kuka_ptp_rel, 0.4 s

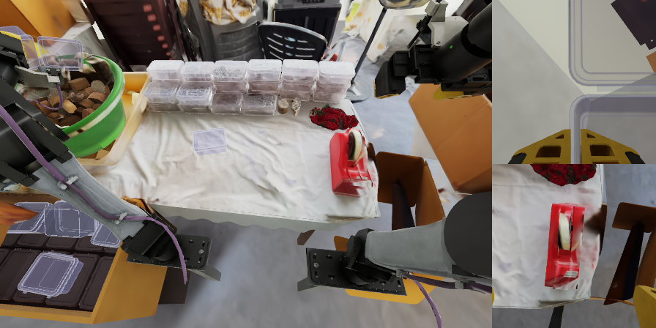R joints -14 78 97 -84 -5 -12, 275 -279 304, 43 -1 -90, 0 -100 1, 93. L joints 60 107 74 57 50 110, 357 599 372, 96 13 26, 12 65 -75, 2. Camera -87 -14 550, 57 11 -82, 11 -99 -6

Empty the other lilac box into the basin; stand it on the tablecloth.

L: PTP_REL {A1 -0.03, A2 -0.35, A3 -0.36, A4 0.40, A5 -0.21, A6 -0.38}
L: GRIP(0.0)
